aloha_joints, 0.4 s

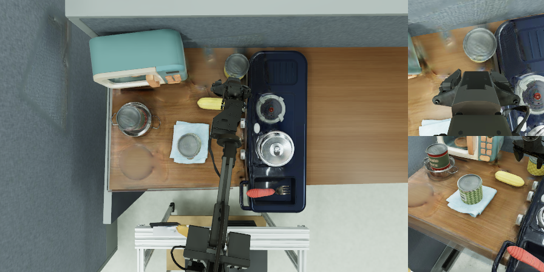R joints -10 29 -6 5 42 -1, 460 -69 72, 39 -7 -92, -19 -98 -1, 51. Camera 348 -10 748, -2 2 -100, -2 -100 -2
[-0.169, 0.513, -0.112, 0.081, 0.741, -0.012, 1.00]

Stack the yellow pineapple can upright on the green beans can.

[-0.171, 0.574, -0.161, 0.077, 0.725, -0.003, 0.99]
